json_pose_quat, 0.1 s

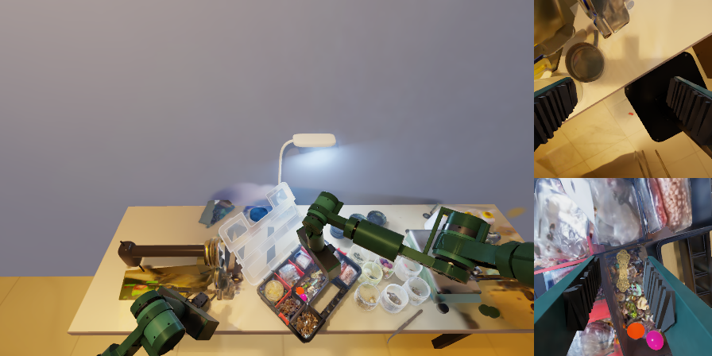R 454 -172 96, 13 -23 -97, -86 -50 0, 36. L 287 189 117, 22 -13 -97, -50 -86 0, 80. Base. Camera 58 -1 899, 71 1 -71, 1 -100 -1
{"right": {"position": [0.454, -0.172, 0.096], "rotation": [0.066, 0.860, -0.494, 0.114], "gripper": 0.036}, "left": {"position": [0.287, 0.189, 0.117], "rotation": [0.034, 0.958, -0.259, 0.122], "gripper": 0.080}, "base": [0.000, 0.000, 0.000]}

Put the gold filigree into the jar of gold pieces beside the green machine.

{"right": {"position": [0.455, -0.172, 0.093], "rotation": [0.066, 0.859, -0.494, 0.114]}, "left": {"rotation": [0.034, 0.958, -0.258, 0.123]}}
